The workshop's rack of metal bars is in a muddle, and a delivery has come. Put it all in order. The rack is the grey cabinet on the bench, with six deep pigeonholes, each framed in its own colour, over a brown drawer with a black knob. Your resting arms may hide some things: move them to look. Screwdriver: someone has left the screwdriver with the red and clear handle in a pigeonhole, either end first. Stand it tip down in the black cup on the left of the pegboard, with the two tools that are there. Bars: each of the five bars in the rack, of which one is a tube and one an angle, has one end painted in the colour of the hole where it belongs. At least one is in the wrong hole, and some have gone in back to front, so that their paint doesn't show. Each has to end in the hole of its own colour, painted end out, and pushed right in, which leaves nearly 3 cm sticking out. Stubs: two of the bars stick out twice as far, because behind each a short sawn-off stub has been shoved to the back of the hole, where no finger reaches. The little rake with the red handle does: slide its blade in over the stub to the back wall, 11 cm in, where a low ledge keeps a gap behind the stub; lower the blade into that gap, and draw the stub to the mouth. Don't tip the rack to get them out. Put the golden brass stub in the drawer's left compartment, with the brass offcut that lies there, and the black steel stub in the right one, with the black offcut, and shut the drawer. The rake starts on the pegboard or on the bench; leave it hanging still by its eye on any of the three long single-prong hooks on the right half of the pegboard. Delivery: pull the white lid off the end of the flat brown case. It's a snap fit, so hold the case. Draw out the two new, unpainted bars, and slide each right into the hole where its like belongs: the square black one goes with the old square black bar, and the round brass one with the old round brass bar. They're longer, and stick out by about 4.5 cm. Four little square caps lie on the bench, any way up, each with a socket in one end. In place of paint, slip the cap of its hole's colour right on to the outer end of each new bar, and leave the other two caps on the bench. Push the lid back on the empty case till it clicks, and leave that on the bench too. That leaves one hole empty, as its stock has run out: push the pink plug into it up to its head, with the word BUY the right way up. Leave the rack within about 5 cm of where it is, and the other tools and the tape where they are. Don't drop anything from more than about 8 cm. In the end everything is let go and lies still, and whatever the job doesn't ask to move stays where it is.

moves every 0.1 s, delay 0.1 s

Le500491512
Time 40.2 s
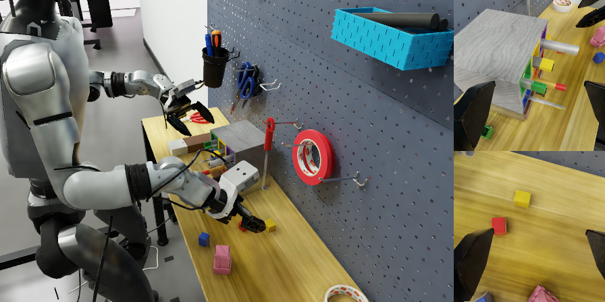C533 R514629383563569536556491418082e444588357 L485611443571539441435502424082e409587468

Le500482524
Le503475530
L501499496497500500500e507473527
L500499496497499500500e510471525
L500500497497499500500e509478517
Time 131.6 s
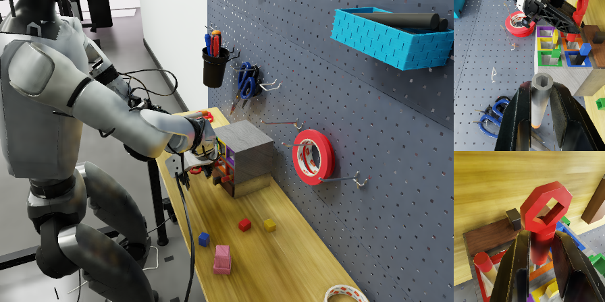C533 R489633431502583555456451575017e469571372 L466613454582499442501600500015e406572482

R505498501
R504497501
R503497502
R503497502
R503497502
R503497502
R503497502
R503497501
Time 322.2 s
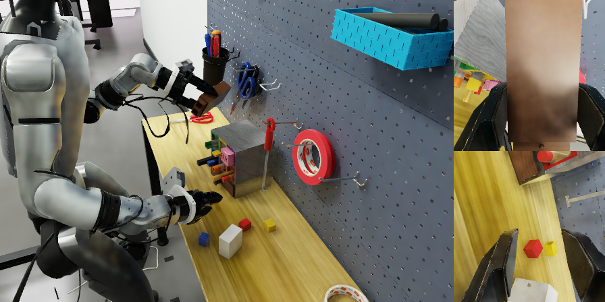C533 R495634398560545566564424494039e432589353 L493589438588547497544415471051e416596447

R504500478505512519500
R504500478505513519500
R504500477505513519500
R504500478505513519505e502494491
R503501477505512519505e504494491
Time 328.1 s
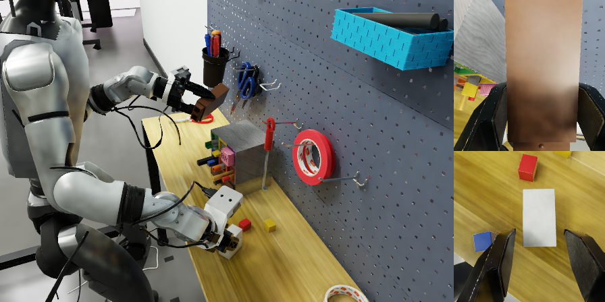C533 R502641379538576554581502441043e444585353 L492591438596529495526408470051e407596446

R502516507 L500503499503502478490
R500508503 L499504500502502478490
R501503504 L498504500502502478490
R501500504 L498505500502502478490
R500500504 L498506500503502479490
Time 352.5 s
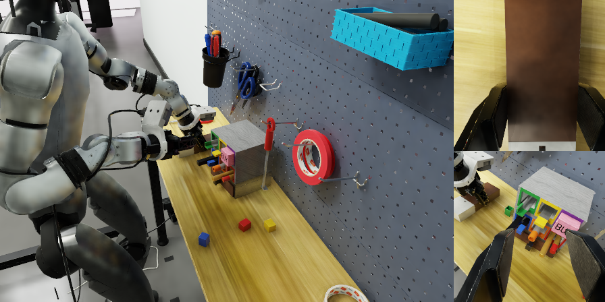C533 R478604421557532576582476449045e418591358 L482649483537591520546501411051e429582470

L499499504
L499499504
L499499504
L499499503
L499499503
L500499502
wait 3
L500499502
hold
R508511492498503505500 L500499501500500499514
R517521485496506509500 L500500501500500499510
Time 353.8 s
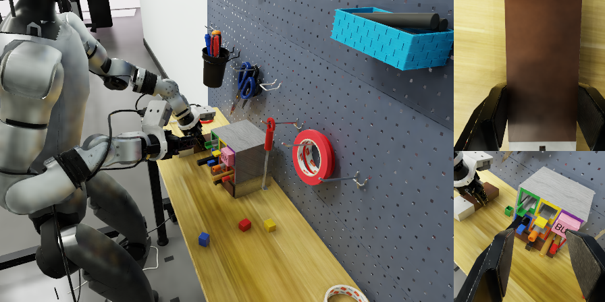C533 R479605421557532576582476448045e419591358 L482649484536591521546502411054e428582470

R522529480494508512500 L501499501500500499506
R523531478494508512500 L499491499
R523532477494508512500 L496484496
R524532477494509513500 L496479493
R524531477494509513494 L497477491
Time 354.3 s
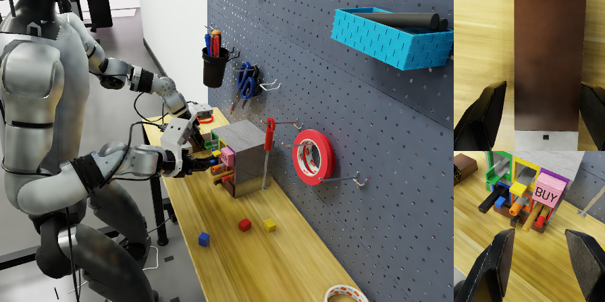C533 R488617412558548566579485441045e424592359 L479645484536591523546504411061e425582472

R523531477494509513494 L496477491
R522531476495509513500 L496477491
R523532476494509513500 L500483493
R523532476494509512500 L502491495
R521530477494508512500 L502496497
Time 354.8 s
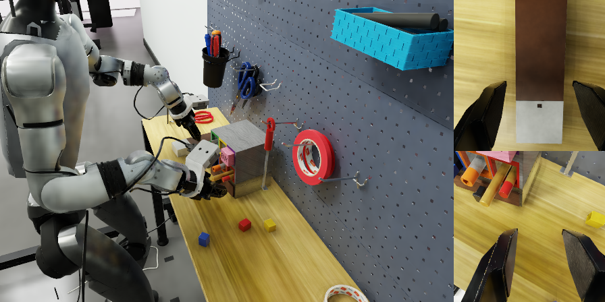C533 R498630403556563554573493432039e433592361 L477638482536591522546503411061e420581474

R514521482496506509500 L502498498
R513516485497505507495 L502498498
R512514487497505506495 L501498499
R513513488497505505500 L501498499
R511511489498504504500 L502498499
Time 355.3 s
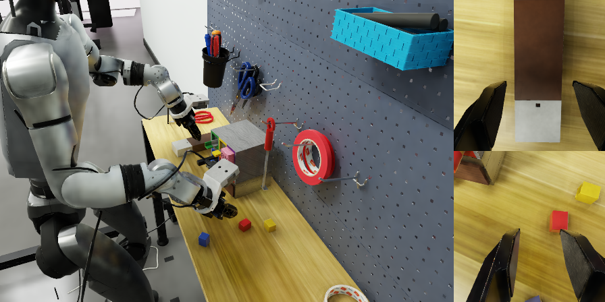C533 R503638397551572546569498427035e440591363 L477638482536590522546503411061e420581474

R510508491499503503500 L502499499
R510506493499502503500 L501499499
R509504494499502502500 L502498499
R509504494499502502500 L502498499
R508503494499502501500 L502498499
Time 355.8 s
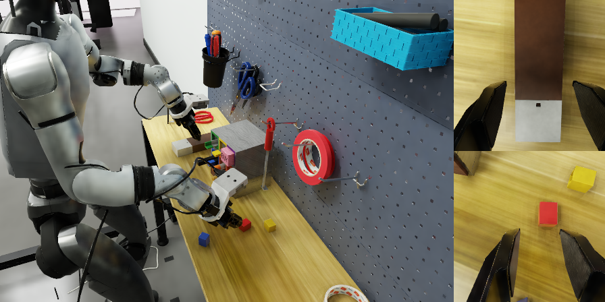C533 R506642394549576543566500425035e444590364 L477638482536591522546503411061e420581474

R509503495499502501500 L502498499
R507500496 L502498499
R506498498 L502498499
R505497499 L502498498
R505497499 L502499499
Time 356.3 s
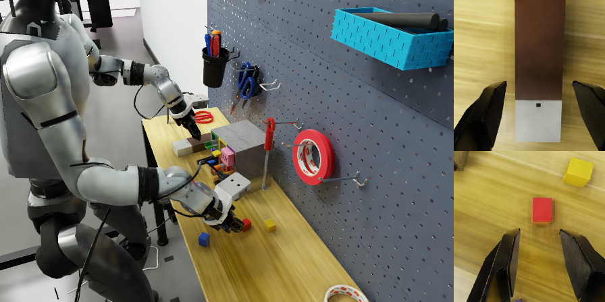C533 R506643393548577542566500425035e446590364 L477638482537591522546502411061e420581474

R505497499
R505497499
R505497499
R504497499
R503498500
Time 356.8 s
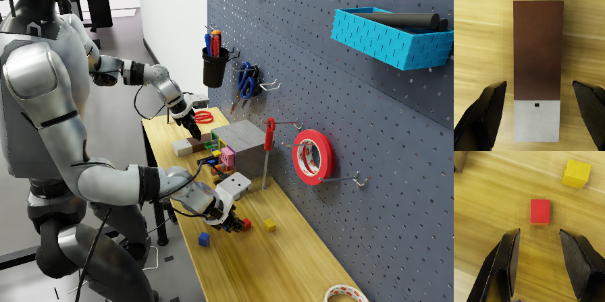C533 R507643393548577542565500424035e446590365 L478638482537591521546502411061e420581474

R503498500
R503498500
R502498500
R502498499
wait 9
R503505504
R506509506
R506513506
R504513504
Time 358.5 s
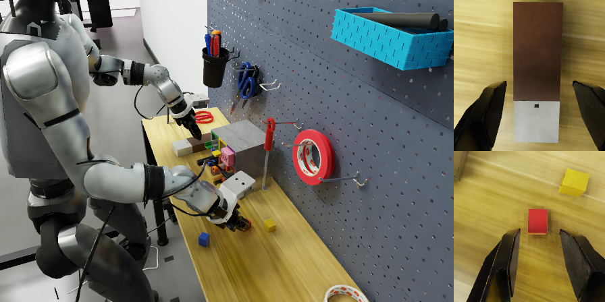C533 R510644394549576542565500424035e449589366 L478638482537590521546502411061e420581474

R502511504
R502510504
R502508503499501500500
R502508503
R502508503
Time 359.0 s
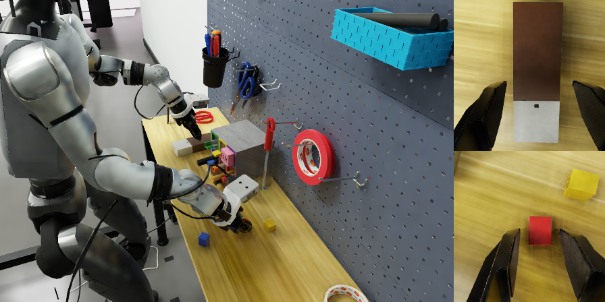C533 R511647396549576542564501423035e452588369 L478638482537590521546502411061e420581474

R501506502
R499504500
R498502500
hold
R499502500
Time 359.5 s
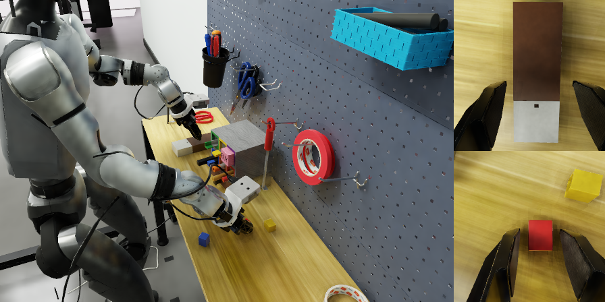C533 R512648397550576542564500423035e453587371 L478638482537590521546502411061e420581474

R498503500499499501495
R497503499499499501495
R498501500499499500476
R499501500499499500478
R498502499499499500489
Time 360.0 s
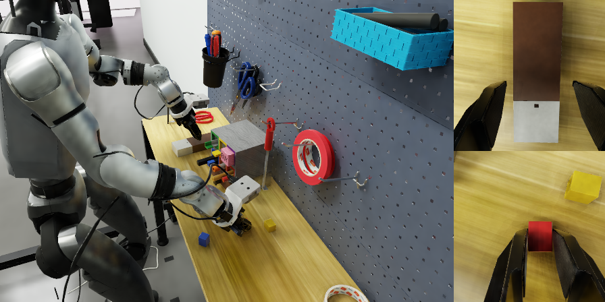C533 R512648397550576542564500423018e453587371 L478638482537590521546502411061e420581474

R497503499499500501491
R498503499499499500491
R498503499499499500491
R498503499
R498503499
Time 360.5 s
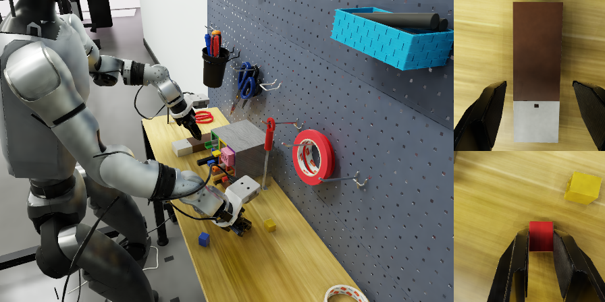C533 R512648397550576542564500423018e453587371 L478638482537590521546502411061e420581474

R498503499
R498503499
R497503499
R497503499
R498502499
R497502499
R497502499
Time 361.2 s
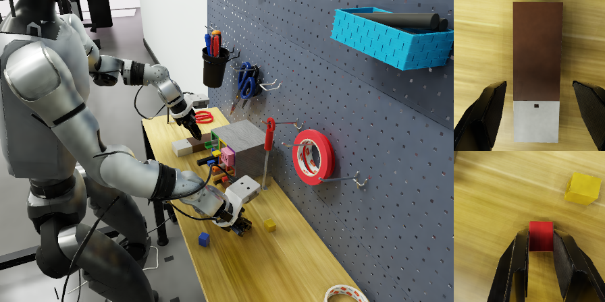C533 R512648397550576542564500423018e453587371 L478638482537590521546502411061e420581474

R498502499
R498503499
R498503499
R498502499
R497503499
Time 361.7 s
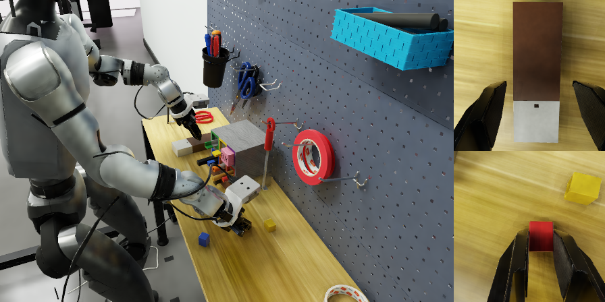C533 R512648397550576542564500423018e454586370 L478638482537590521546502411061e420581474

R498502499e506494489
R498503499e514486482
R495504503e514486485
R492506508502500503490
R493505504
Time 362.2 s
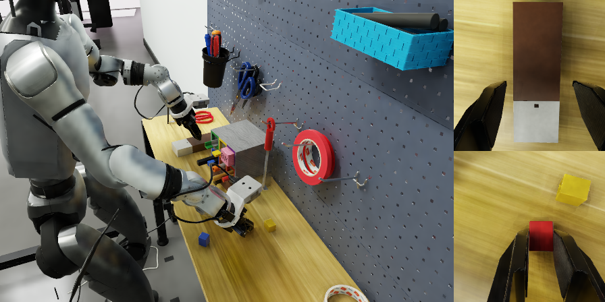C533 R512648396549576542565499424018e457583366 L478638482537590521546502411061e420581474

R497503500
R498502499
R498502499
R498502498
R498502498
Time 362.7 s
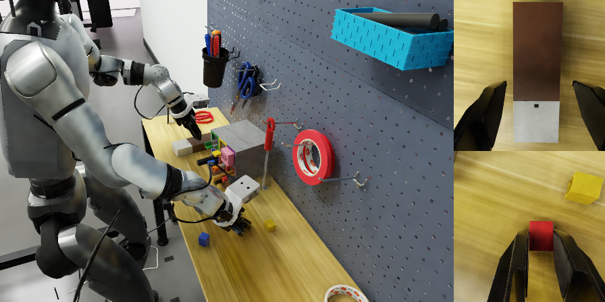C533 R512648397549576542565500424018e457583366 L478638482537590521546502411061e420581474

R498502498
R498503498
R498503497
R499503497
R499502498
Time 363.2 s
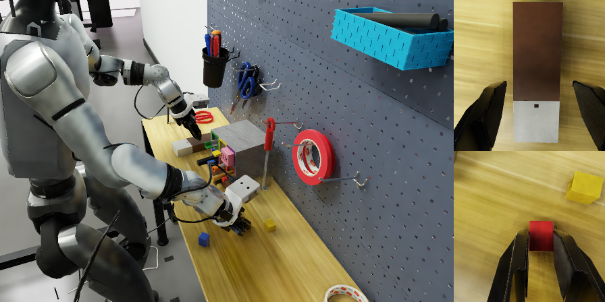C533 R512648397549576542565500424018e457583365 L478638482537590521546502411061e420581474

R499502498
R498502498
R497488499
R496474501
R485474513500502500490
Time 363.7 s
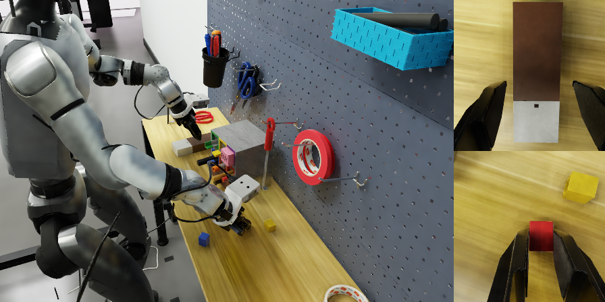C533 R512645395549577540565498424018e456583363 L478638482537590521546502411061e420581474

R475482526502504500490
R470488529502506500490
R472488527501506500490
R471489527501506499490
R471490526501506499490
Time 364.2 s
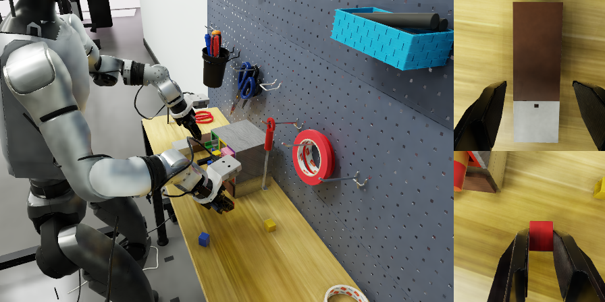C533 R500639407552577538560499420018e449586360 L478638482537590521546502411061e420581474

R480493518500505499490
R483493516500505500490
R482495514500505500490
R480496515500504500490
R483496512500503500490
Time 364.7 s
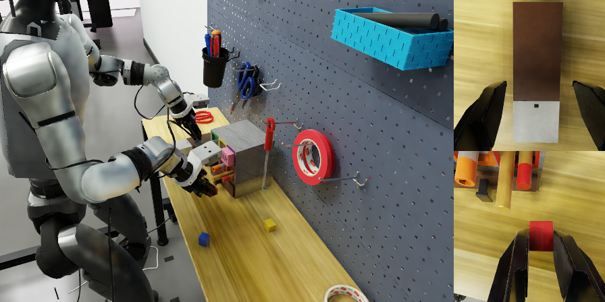C533 R491636415556576534554499416018e444590363 L478638482537590521546502411061e420581474

R485498511
R486499509500502501490
R488499508
R490500506
R496501505
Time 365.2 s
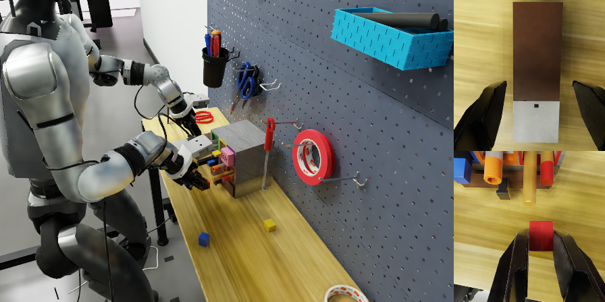C533 R487635418557576532551497414018e441592366 L478638482537590521546502411061e420581474

R500501506
R503502506
R503502505
R501502503
R499501502
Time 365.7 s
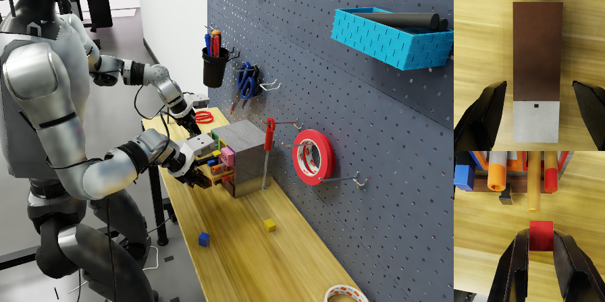C533 R489635419557576531552497414018e442592368 L478638482537590521546502411061e420581474

R498500502
R498500502
R498500502
R498500502
R498500502
R498500502
R498500502
R499500501
R499501501
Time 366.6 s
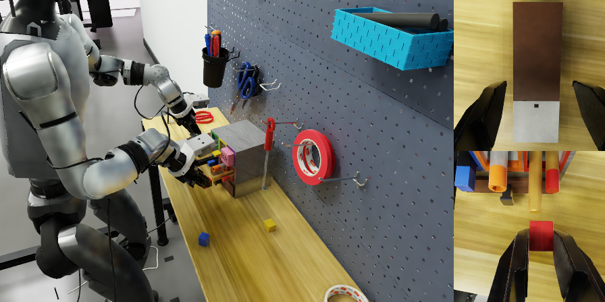C533 R489635420557576532551498414018e442592368 L478638482537590521546502411061e420581474

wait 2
R500500502
R500499505501501500490
R501499504
R501499502
R502499499
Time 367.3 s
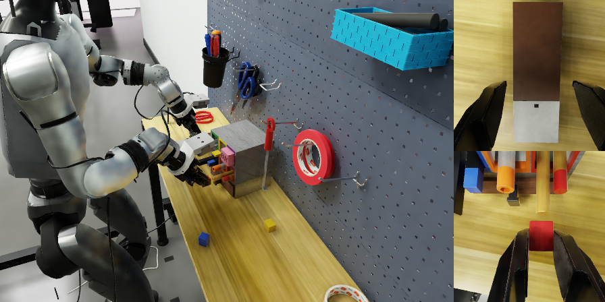C533 R488635421556576533551499414018e442592369 L478638482537590521546502411061e420581474

R502498500
R502498500
R502498500
R501499500
R501499500
R501498500
R501498500
R501499500
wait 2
R503499500
R505499501
R507499502
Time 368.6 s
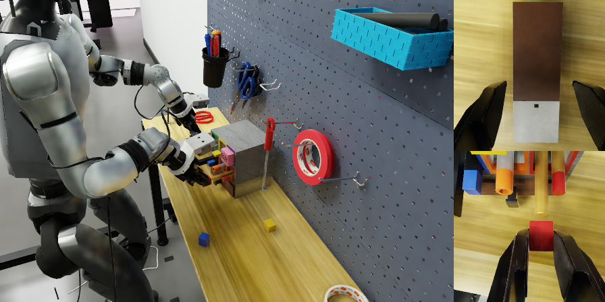C533 R489635421557576532551499414019e443592369 L478638482537590521546502411061e420581474

R507500503
R506500503
R505500503
R505500503
R505499503
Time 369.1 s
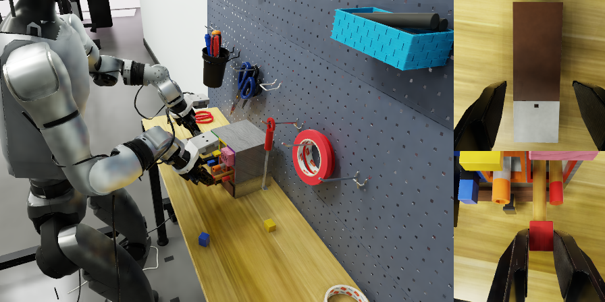C533 R491635422556576532551498414019e444592370 L478638482537590521546502411061e420581474

R504499502
R503499501
R502499501
R502498501
R502498501
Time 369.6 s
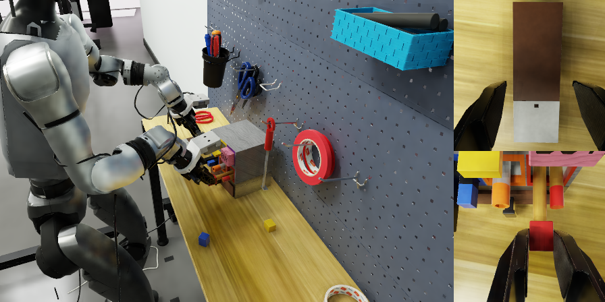C533 R492635422556576532551499414019e445591371 L478638482537590521546502411061e420581474

R502498501
R502498501
R502498501
R502499501
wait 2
R503499502
R505498504
R506499504
R505499502
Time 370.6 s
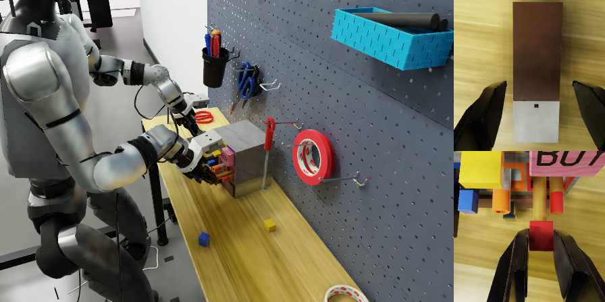C533 R493635423556576532551499414019e446591372 L478638482537590521546502411061e420581474

R504499501500501499490
R504497502
R504497502501501498490
R505497501
R505496501
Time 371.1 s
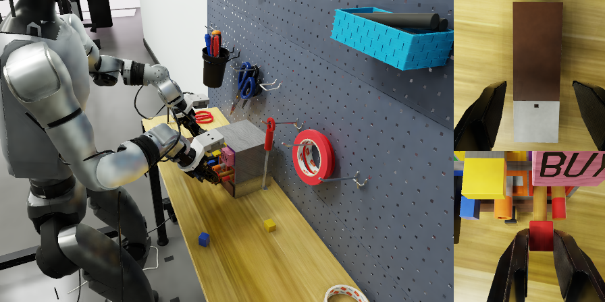C533 R494635424556576532551499414019e446591373 L478638482537590521546502411061e420581474

R505496501
R505496501
R505496501
R505496501
R505496501
R505496501
R505496501
R505496501
R504496501
R505495501
R504495501
R504496501
R504496501
R504495501501500498518
R504495501501501498518
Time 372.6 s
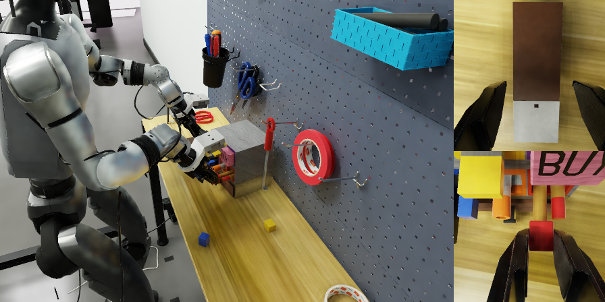C533 R494634424557576532550499414022e447591373 L478638482537590521546502411061e420581474

R503497501501500498513
R498503499
R497503499
R496504497
R496504498
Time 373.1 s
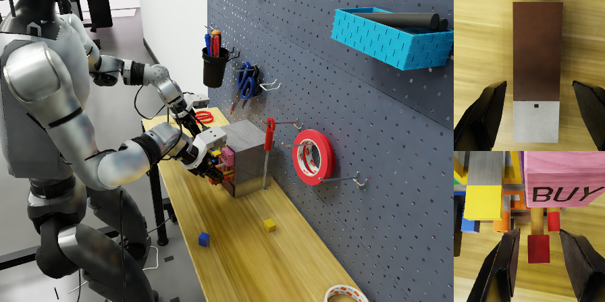C533 R496633425559573533549499413035e447591372 L478638482537590521546502411061e420581474

R487493493
R478482488
R479488480495494506500
R487500473490489510500
R491511469487486513500
R490513470487486515500
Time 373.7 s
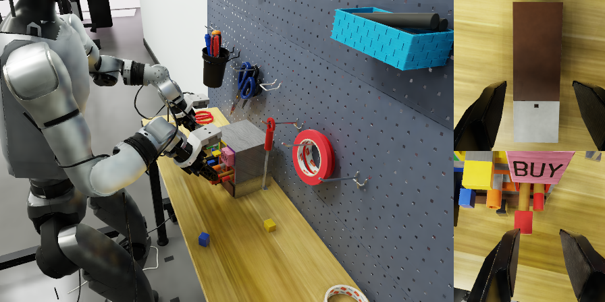C533 R492629416552580531557494418035e448589367 L478638482537590521546502411061e420581474

R490515469487486515500
R490516467487486516500
R490516466486486515500
R488516467486486516500
R489516465486487516500
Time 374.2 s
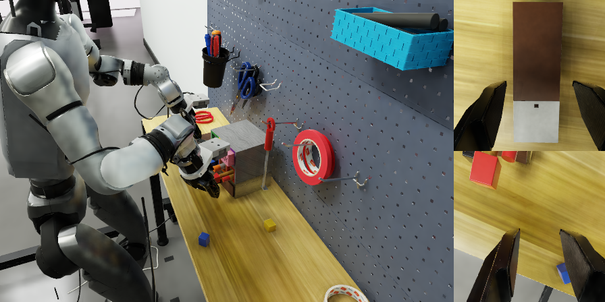C533 R491633403530592524574493434035e457582361 L478638482537590521546502411061e420581474

R491516463485487515500
R492512472489492510500
R493511474490493509500
R494510476491493509500
R498509473490493508500
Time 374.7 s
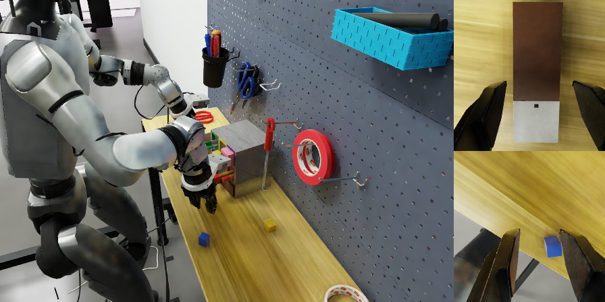C533 R489636393512598514585497447035e462575359 L478638482537590521546502411061e420581474

R496508480493496506500
R497507481494498505500
R498505482494498504500
R500504482494498504500
R500504483494498504500
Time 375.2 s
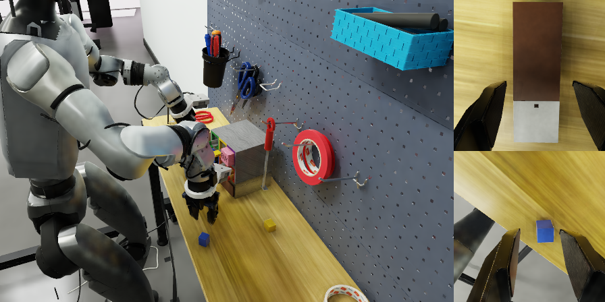C533 R487639388504600507589500454035e465571359 L478638482537590521546502411061e420581474

R500504483494498503500
R500504482494498503500
R500504483494499503500
R501503486496500502500
R501502489497501501500
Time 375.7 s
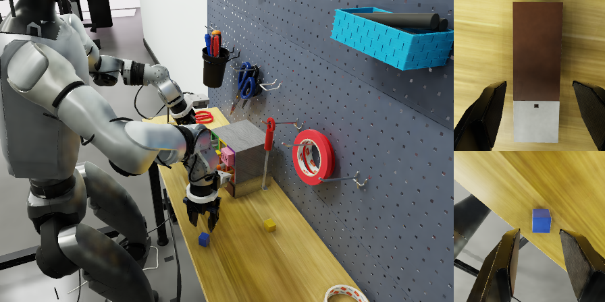C533 R487640384500600502591501459035e466569360 L478638482537590521546502411061e420581474

R500501492
R501500492497502500500
R501500492498502500500
R501500492498502500500
R501500493498502500500
R501501493498502500500
R501501493498502500500
R501500493498502500500
R500501493498502500500
R500501493498502500500
R500500493498502501500
R500501493498502501500
R501501493498502500500
R501501492498502500500
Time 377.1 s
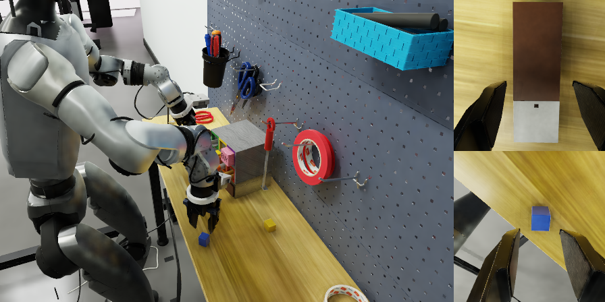C533 R487640384499600502591502460035e466569360 L478638482537590521546502411061e420581474

R501500493498502500500
R500500493498502500500
R500500493498503500500
R500501492498503500500
R500501492498503501500
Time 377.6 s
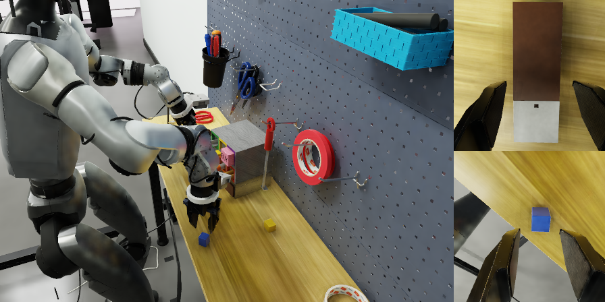C533 R487640384500600503592501460035e467569360 L478638482537590521546502411061e420581474

R499501492498503501500
R500501492497503501500
R500501493498502501500
R500501492498502501500
R500500492498502500500
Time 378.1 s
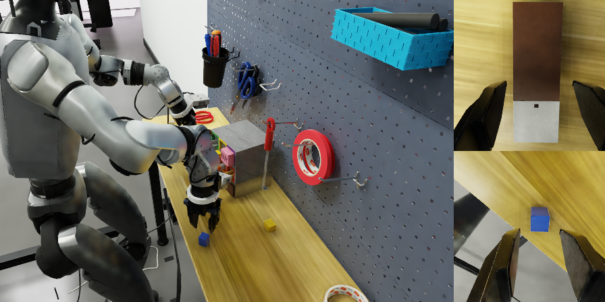C533 R487640384499600503591502460035e467569360 L478638482537590521546502411061e420581474

R501500492497502500500
R501500492498502500500
R501500492498503500500
R501501492498503500500
R500501493498502500500
R500501493498502500500
R500501493498502500500
R500501493498503500500
R500501493498503501500
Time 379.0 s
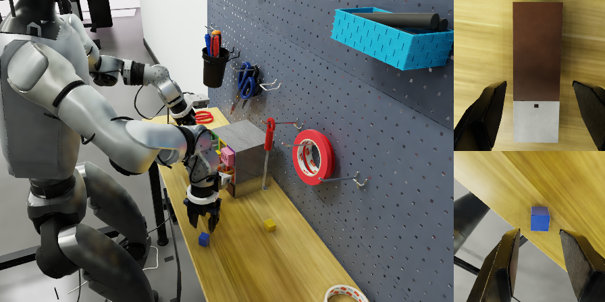C533 R487640383500600502591501460035e467569360 L478638482537590521546502411061e420581474

R500500494
R499500494
R500500495
R500500496
R500500495
R500500495
R500500495
R500500495
R500500495
R500500495
R500500495
R500500495
R500500496
R500500496
R500513499499500500500
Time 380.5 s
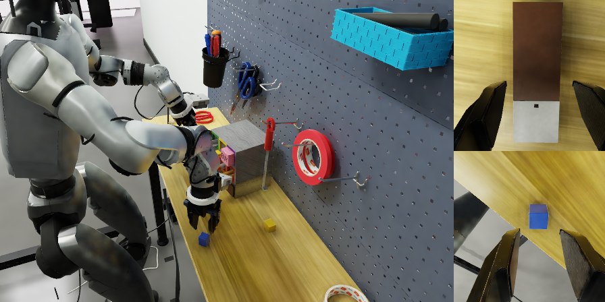C533 R487640383499600501591501458035e466570360 L478638482537590521546502411061e420581474

R500526502499498500500
R501525501
R502517497
R501508496
R499504497
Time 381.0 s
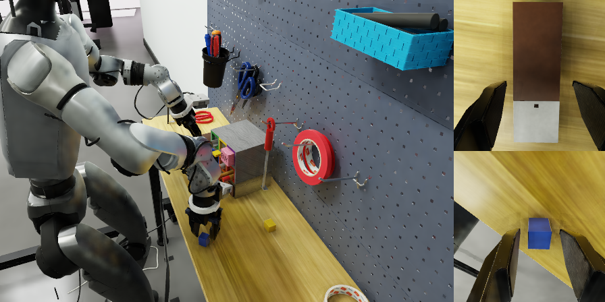C533 R488647384500600501591501459035e466573364 L478638482537590521546502411061e420581474

R498502498
R498502498
R498502498
R498502498500499500494
R498501498500500500494
R498501499500500500476
R498501499500500500479
